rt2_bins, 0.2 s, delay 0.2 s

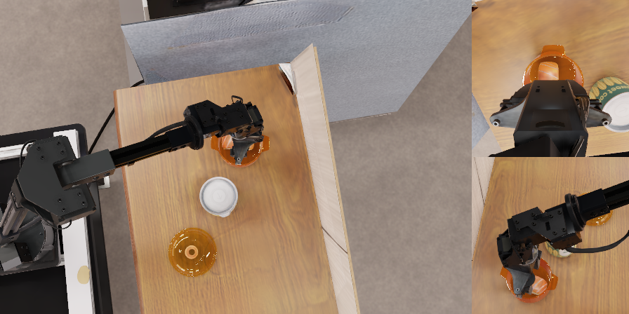R 390 129 53, 0 0 -100, -14 -99 0, 37. Camera 364 -52 915, 2 17 -99, 99 -12 0

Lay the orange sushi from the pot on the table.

0 129 127 119 128 128 128 64
